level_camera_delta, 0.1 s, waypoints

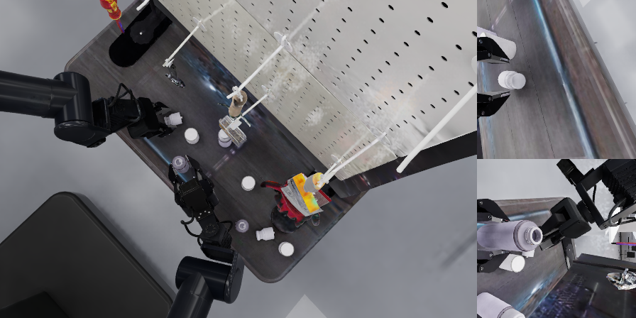R -117 1315 134, -40 46 79, 89 0 46, 32. L -158 1354 250, 51 85 11, -33 7 94, 38. Camera 1401, 1 99 11, 100 -1 0

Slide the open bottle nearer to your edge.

R499500500500500500468 L501476494487487503501
